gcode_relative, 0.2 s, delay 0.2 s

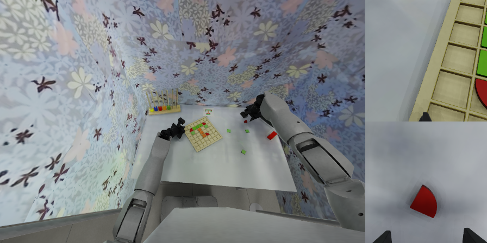R 676 -439 55, 0 0 -100, 92 38 0, 49. L 614 50 19, 60 -59 -55, -71 -71 -1, 0. Base. Camera 162 61 824, 53 0 -85, -1 -100 0

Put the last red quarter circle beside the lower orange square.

T1 G91 G1 X2.3 Y-2.3 Z-3.4 A0.1 B-0.1 C0.0 S49.0
